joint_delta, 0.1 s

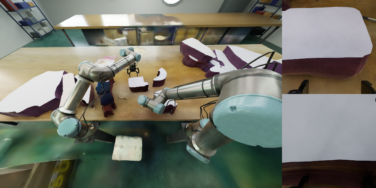R joints 140 -74 127 -125 -120 -58, 242 -178 20, 21 -51 -83, -93 -38 0, 88. L joints 56 -29 35 -69 -112 -36, 631 81 81, -55 -7 -83, -13 99 0, 88. Camera -118 -18 777, 57 1 -82, 0 -100 -1

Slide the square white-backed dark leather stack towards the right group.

R481474555425479411500 L499505530466499499500
